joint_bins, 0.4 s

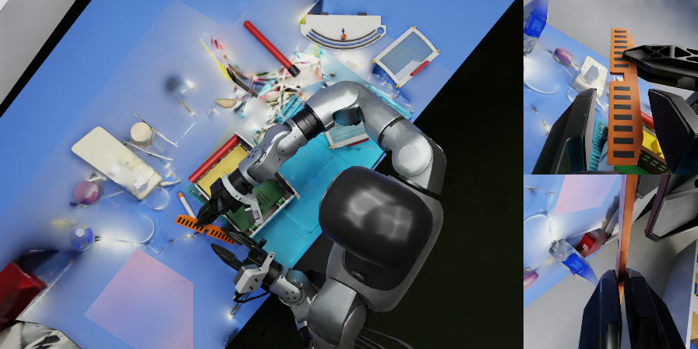R joints -75 -28 66 3 -66 -14 13, 285 136 148, 26 88 -39, -49 47 74, 4. L joints 15 37 -36 -25 -36 -41 26, 233 142 130, 100 -1 5, -4 -87 50, 37. Camera 130 154 1206, 10 -15 -98, -84 -55 0

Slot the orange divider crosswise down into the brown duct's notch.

128 128 128 128 128 128 128 0 136 128 127 127 132 122 126 118
